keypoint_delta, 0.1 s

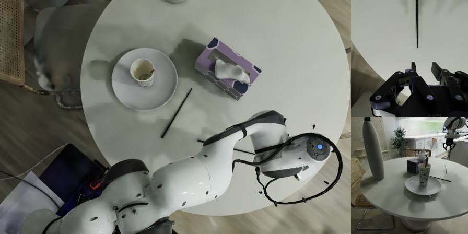R 343 1153 51, -6 100 -1, 28 2 96, 40. Camera 1321, 0 99 16, 100 0 0

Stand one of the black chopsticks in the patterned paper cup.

R511553504477497512470497504
